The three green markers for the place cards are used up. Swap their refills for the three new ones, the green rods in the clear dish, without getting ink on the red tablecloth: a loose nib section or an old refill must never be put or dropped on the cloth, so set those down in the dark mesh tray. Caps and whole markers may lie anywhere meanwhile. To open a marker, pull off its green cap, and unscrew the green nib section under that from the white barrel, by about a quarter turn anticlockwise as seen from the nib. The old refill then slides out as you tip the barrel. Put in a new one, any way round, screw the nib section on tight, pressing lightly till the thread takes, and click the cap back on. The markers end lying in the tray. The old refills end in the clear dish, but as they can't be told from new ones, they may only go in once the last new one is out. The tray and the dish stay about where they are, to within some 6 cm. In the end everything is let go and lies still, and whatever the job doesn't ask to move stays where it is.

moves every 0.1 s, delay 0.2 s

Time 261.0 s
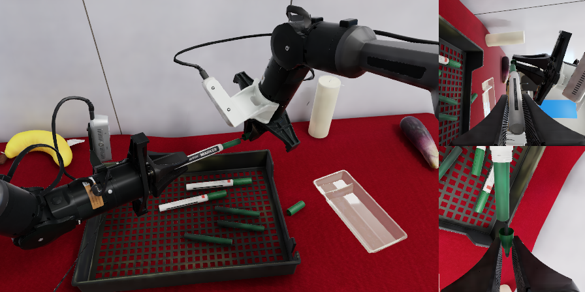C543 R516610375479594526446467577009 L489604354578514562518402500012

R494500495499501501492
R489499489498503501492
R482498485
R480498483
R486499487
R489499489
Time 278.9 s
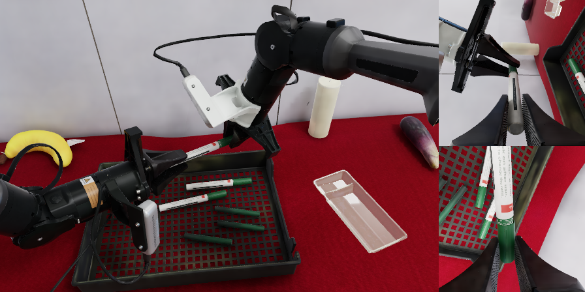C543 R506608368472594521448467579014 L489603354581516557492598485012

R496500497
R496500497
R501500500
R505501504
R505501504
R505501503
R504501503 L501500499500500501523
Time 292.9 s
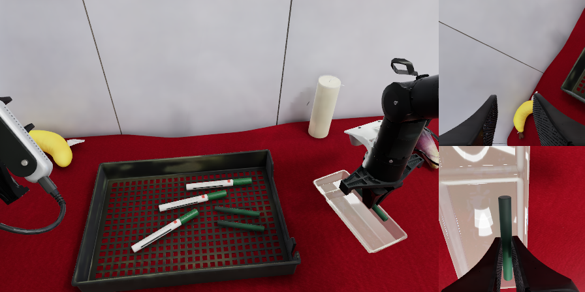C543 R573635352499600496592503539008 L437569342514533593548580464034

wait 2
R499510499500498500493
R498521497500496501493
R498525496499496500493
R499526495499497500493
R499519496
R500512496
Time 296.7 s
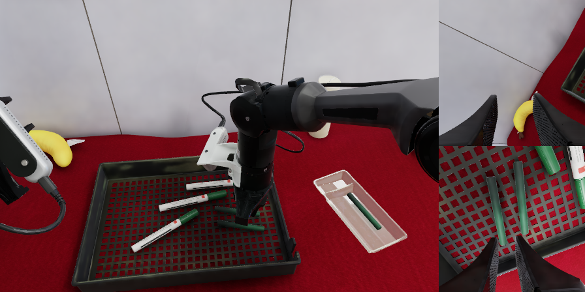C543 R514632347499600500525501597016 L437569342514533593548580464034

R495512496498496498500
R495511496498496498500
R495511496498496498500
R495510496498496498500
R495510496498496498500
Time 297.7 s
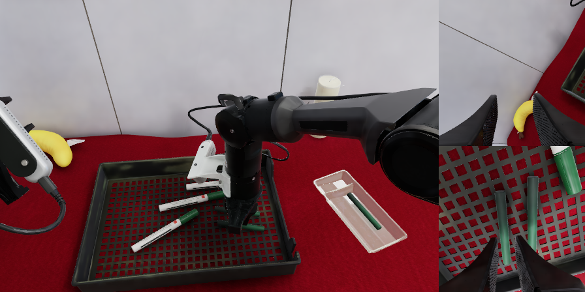C543 R512637346501600496520503598016 L437569342514533593548580464034

R499502497
R499502497
R499502498
R500502498
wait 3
R500503500499499499500
R500506500499498499500
R500509500
R499509501500498500500
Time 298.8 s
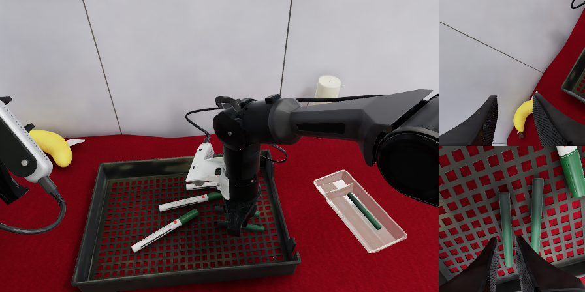C543 R511638345502600496518504598016 L437569342514533593548580464034

R499508502
R499509502
R499508502
R499508501
R500509501
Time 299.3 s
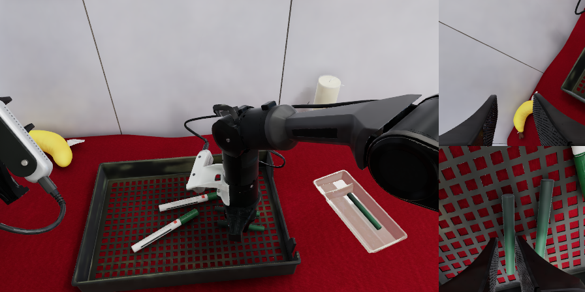C543 R511642345503600494516505599016 L437569342514533593548580464034

R500509501
R500506501
R500503502
R500503502501500500485
R500503502501500500484
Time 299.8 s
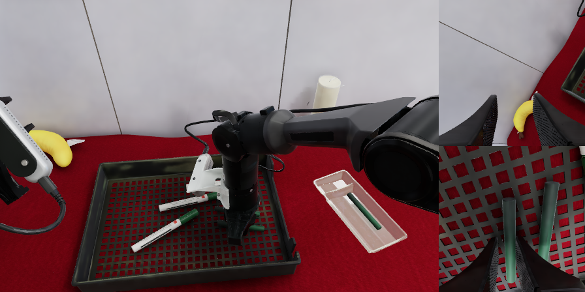C543 R511644345503600494516505599016 L437569342514533593548580464034

R501503501501500500493
R500503501501500500493
R500503501500500500493
R500503501
R500503501
R500503501
R500503501
R500502501
R500502501
R500502500
R500502500
R500489500
R500476500
R503458501503504503493
R505441502506507506493
R521438504507513507493
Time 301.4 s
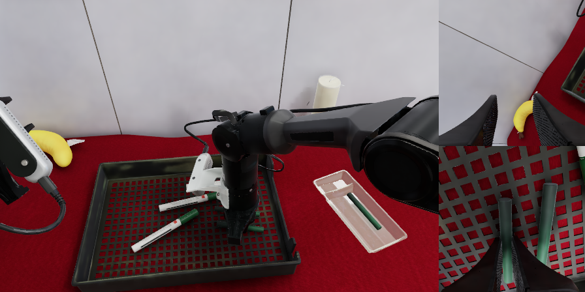C543 R511643345503600495516505599008 L437569342514533593548580464034

R537445504506518506493
R547463505503521504493
R548475506501521502493
R539483505501517501493
R538486505501517501493
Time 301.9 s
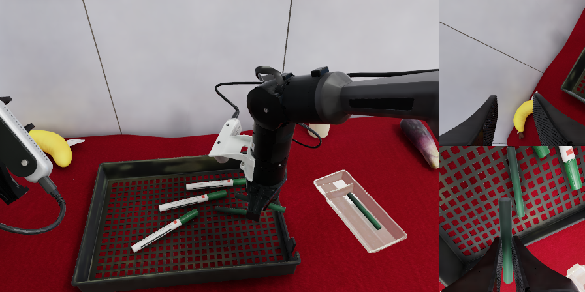C543 R522626346496600502534500594008 L437569342514533593548580464034

R541486505501517501493
R535487505501515501493
R538488506501516501493
R540489506501518501493
R533489504501515501493
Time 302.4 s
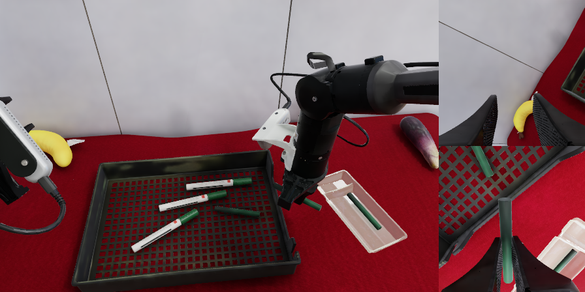C543 R537624347496600502555500584008 L437569342514533593548580464034

R536490504501516501493
R539491505501518501493
R532492504501515501493
R534494504501516501493
R537497504501518500493
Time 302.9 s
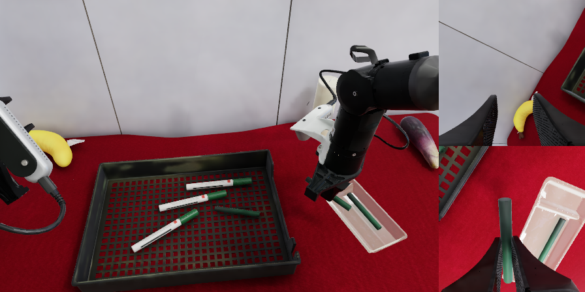C543 R551624349497600502572501570008 L437569342514533593548580464034

R529496503501515500493
R526501503499514500493
R522505502498512500493
R520508502497511499493
R518510500497510499493
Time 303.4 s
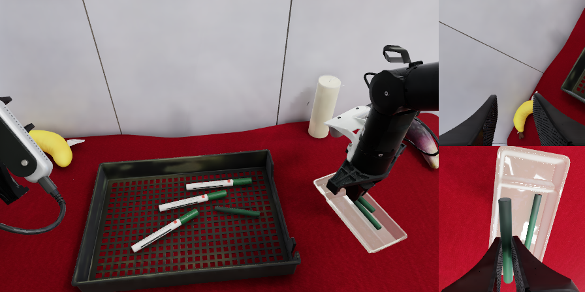C543 R563626350497600502584501554008 L437569342514533593548580464034

R512505500498506499493
R507503500498504499493
R505504499498503499493
R504504500498503499493
R504503501499503499493
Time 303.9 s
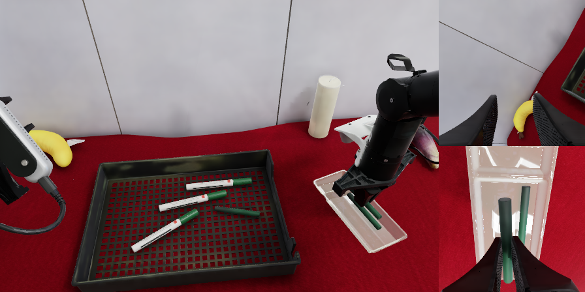C543 R567632350498600498589503545008 L437569342514533593548580464034

R504502501499503499493
R505502502499503500493
R505501502498503500493
R504498502
R502495502
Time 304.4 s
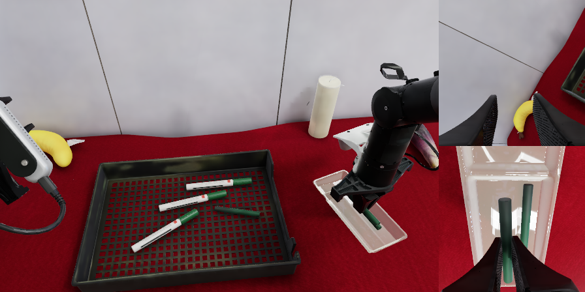C543 R567636349498600496590503543008 L437569342514533593548580464034

R501493502
R501493502
R501492502
R501492502
R501493502
R501495500
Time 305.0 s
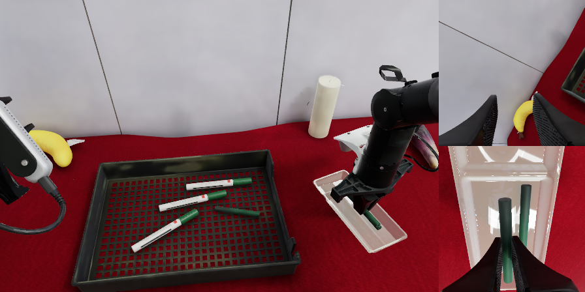C543 R568636350498600495590503543008 L437569342514533593548580464034

R501496500
R501497500
R500497500
hold
hold
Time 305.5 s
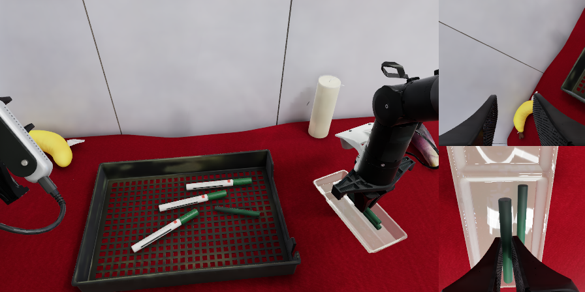C543 R568635350499600495591503542008 L437569342514533593548580464034

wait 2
R500511500
R500522500
R500525499
R500526498
R501518497
R501512498
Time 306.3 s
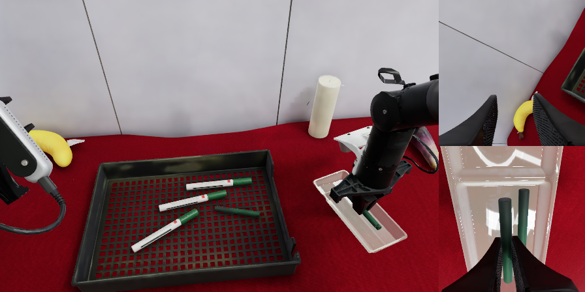C543 R568639351498600496591503542008 L437569342514533593548580464034

R501508497500500499514
R501507497500500499508
R501506497
R501505497
R500490498500498500500
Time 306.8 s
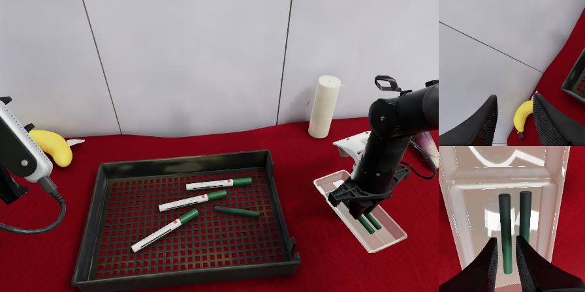C543 R568641350498600496591503540017 L437569342514533593548580464034

R499475498
R489464499502491501500
R477457501504485502500
R463467503505480503500
R456478503504478503500
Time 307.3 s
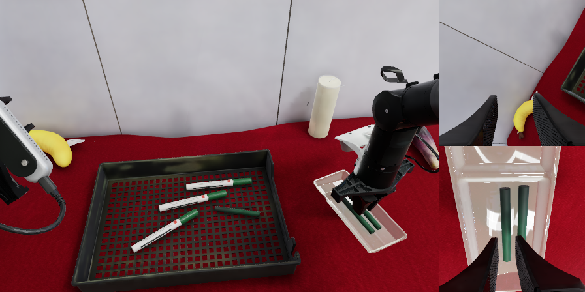C543 R567635350498600497590503544016 L437569342514533593548580464034

R465488501502484503500
R464492500501484502500
R461495501501482502500
R466496500501485502500
R463497500501484502500
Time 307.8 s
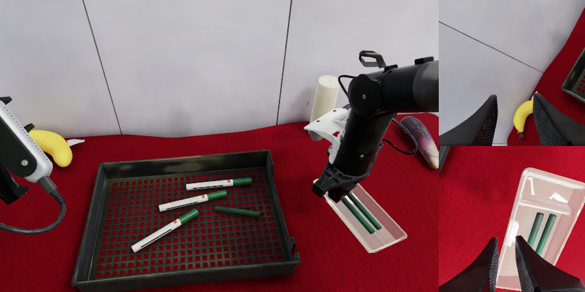C543 R554628352496600502576502566016 L437569342514533593548580464034

R460498500500483503500
R464498500500485502500
R461499499500484502500
R458499499501483502500
R462499499501485503500
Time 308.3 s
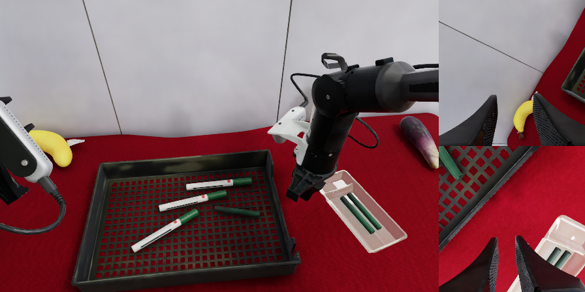C543 R540628353493600502559502581016 L437569342514533593548580464034

R460500499501484503500
R458500499501483503500
R461500499501484503500
R462503498501485502500
R465506498500486502500
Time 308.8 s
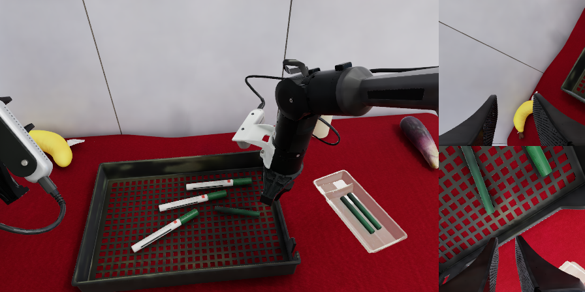C543 R523629354490599503538501593016 L437569342514533593548580464034

R469507498500488501500
R473506497499489501500
R480503497499492501500
R486505497499494501500
R490506497498496501500
